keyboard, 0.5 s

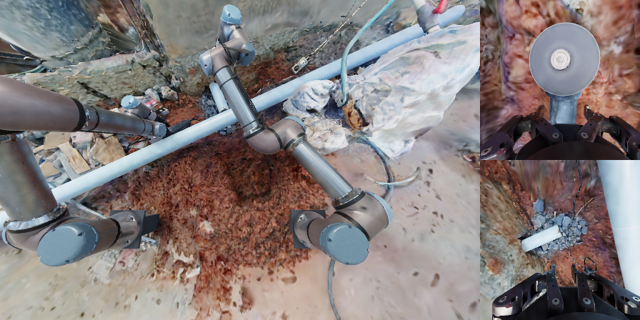R -139 631 678, -36 93 2, -5 1 -100, 36. L -490 869 458, 21 98 0, -48 11 87, 87. Camera 1029, 0 96 27, 100 0 0

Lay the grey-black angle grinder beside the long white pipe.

R> x1 L> a7 r50 w1
